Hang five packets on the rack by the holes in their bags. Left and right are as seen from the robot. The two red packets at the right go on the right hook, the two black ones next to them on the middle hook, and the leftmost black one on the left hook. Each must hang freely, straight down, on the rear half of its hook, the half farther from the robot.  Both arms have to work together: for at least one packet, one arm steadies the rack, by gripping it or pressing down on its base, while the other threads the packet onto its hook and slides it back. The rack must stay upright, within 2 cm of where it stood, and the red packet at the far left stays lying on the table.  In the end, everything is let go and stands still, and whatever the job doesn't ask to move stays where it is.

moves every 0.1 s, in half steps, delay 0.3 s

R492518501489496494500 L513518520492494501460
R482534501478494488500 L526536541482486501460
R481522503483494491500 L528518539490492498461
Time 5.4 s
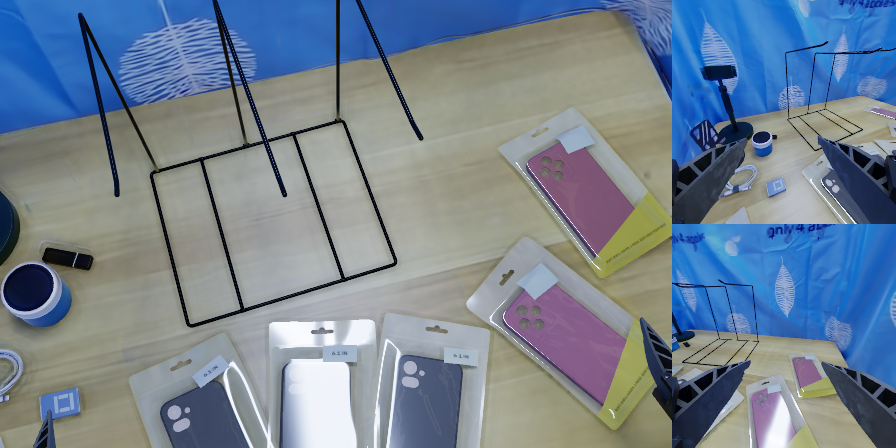C566 R578663306460524589591500541082e597616178 L430668280508530595600500492083e455616155

R478528500485490494500e508514511 L530516541492494499479
R474548498479488491500e513520518 L527534547486488500491
R477540502485492492500 L533522548490492498500e503552529
R475540504485490490500 L533522548490492498500
R473550506480486489500 L532528552488488498500
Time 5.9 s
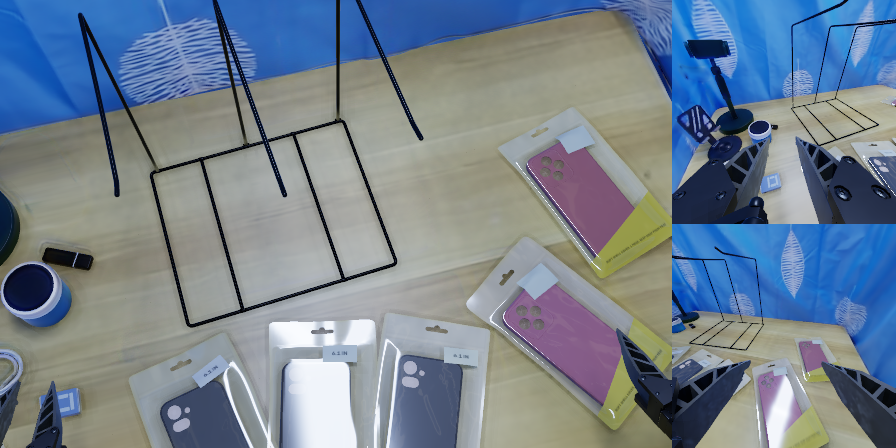C566 R574671306458541581589500546082e601617181 L434676287497543590600501502030e455622158

R477538506485488492500 L529518545492492497500
R478536513486486488500 L529520545490492496500
R473548514478484484500 L529534549486488498500
R480528513487488490500 L524518540494494497500
R481524517487486490500 L524518538492494497500
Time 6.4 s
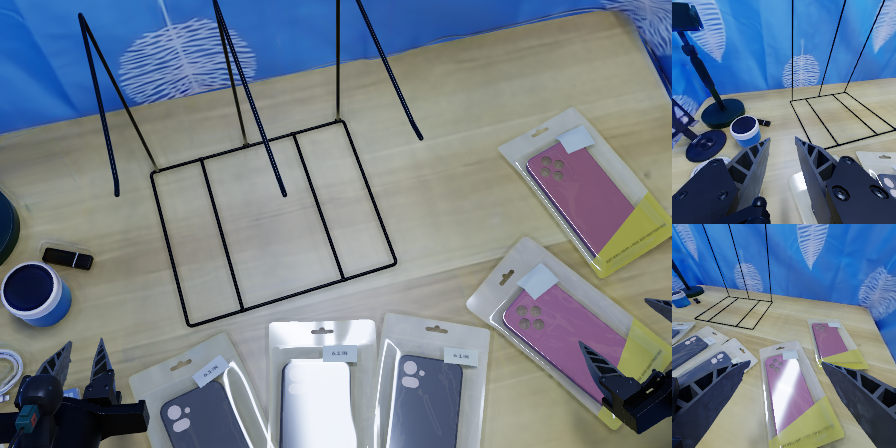C566 R569683306455557569584500554082e608621189 L441683298490553584599501511029e456636167

R481542519480484483500 L526534543484488497500
R479540531481480481500 L536534556487488494500
R479538533479480480500 L534534556489490494500
R484534534483482481500 L529534549488490496500
R489526531488486484500 L526530541488490496500
